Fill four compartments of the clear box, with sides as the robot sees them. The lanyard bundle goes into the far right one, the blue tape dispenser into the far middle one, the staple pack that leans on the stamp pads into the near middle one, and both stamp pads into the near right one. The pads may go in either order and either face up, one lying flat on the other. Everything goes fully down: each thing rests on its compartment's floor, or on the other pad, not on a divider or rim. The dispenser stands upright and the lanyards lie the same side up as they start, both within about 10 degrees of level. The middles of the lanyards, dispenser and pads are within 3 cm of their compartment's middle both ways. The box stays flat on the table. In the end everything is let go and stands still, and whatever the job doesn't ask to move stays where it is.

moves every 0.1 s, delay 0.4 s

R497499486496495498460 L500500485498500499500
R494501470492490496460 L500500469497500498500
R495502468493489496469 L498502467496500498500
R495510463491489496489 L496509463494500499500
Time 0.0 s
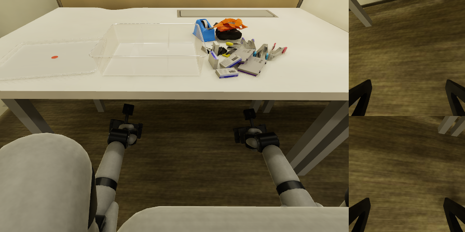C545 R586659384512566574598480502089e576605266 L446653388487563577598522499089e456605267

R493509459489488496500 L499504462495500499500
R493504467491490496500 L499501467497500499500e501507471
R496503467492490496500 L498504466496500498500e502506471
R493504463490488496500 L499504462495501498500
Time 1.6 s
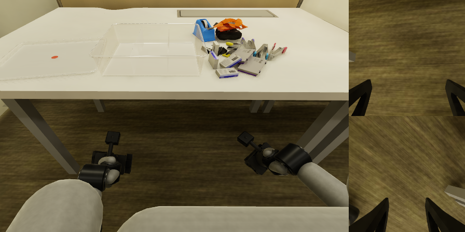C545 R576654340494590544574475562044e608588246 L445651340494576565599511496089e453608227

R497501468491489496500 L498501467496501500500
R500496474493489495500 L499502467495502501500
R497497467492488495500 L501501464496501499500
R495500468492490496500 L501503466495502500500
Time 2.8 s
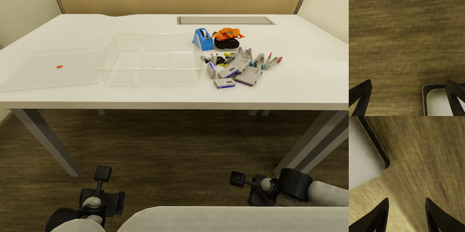C545 R571661309498599513541489591044e618567252 L444658308499585553600505494089e445590205

R498495494499498500500e489478501 L502496492501501500500e476452502
R496493496e488480498 L501492491501502500500e479452502
R491484481496492498500e491470502 L501483483497501500500e424422524
R493487480495493498500e490472501 L501482482500501499500e412412537
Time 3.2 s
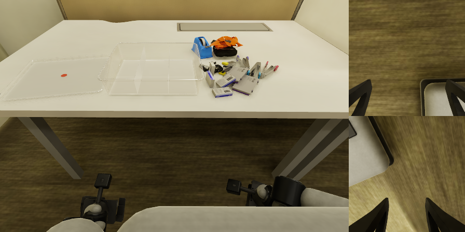C544 R568669302497599510540493591044e614570249 L442665305500585553600503495089e452596201

R489478474493489498500e493466503 L495480473495502500500e411404551
R499483490497493497500e491470502 L489485469496500502500e448423537
R490468486497491499500e496461504 L492471484496501502500e483445515
R496476494499495499500e493467502 L499469490501501499500e493453507
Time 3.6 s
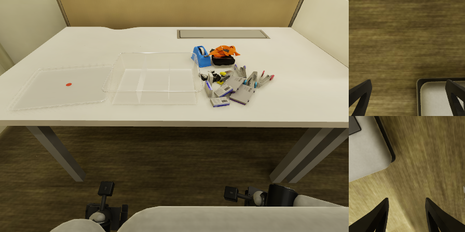C545 R566677300497600505533496594044e613575253 L447673307504583555600499494089e438590210

R496485495499497500500e491474500 L499473491505499499500e496457504
R500475495498495498500e494467503 L497471488500502498500e484446518
R494476492498494500500 L498471488499499501500e502462497
R492486493499496501500 L496475492501499505500e514477485
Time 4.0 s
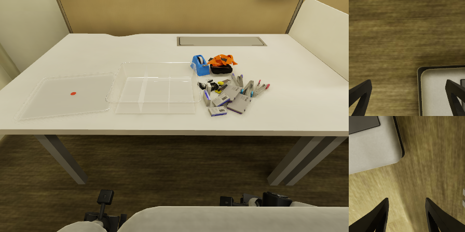C544 R558675294498600502523499597044e607573252 L441674299504587550600498494089e416576218

R500475500500496498500 L499469496501497502500e511475487
R494475495499495500500 L501473491500497500500
R487461494499493501500 L499466497499500500500
R500475499500496499500 L498470496501499502500e507470493
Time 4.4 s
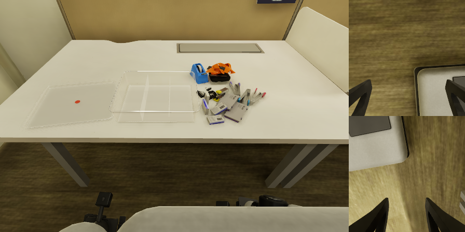C544 R564682296500600501518499598044e612577255 L445680297503586551600499495089e419577220

R493462498500494500500 L500465499499500501500e503467497
R499475497500495499500 L500470496501498501500
R491462496499493500500 L499465499499499500500
R499475498500496499500 L499469497501498501500
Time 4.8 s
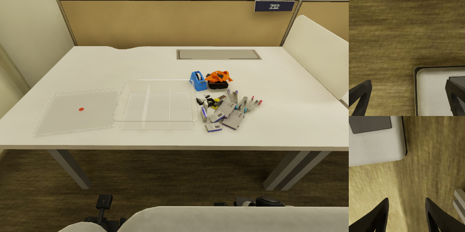C545 R557681293499600501513499599044e608577253 L441681294504587550600498496089e418578217

R492461499500494500500 L499466499499499500500
R498474498500495499500 L500470497502498501500
R492462495499493500500 L500466499500499500500
R500475498500495499500 L500470496501499501500
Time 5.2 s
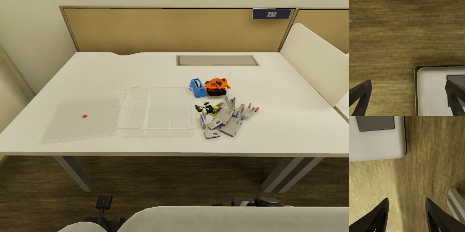C544 R555678293499600501507499600044e608575255 L441680294503587549600499496089e418578217

R492462498500493500500 L498462500497499501500
R499475498500495498500 L497466498500499501500
R491462497499493500500 L497457506498498500500e505469496
R496475499500495499500 L499466496499499499500
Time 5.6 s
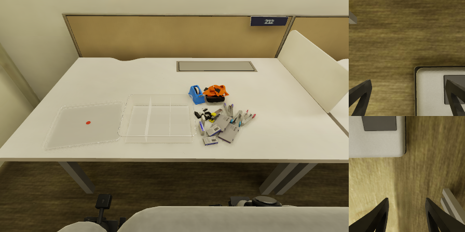C545 R556676294499600501501499600044e611574258 L444680294501587549600499499089e424579214

R491462499500493500500 L495457504497499500500e501466499
R497475498500495499500 L498468498498500499500e502467498
R490463496499493500500 L491457505498499499500e500465500
R491453498500492499500 L492448504494500499500e543503472
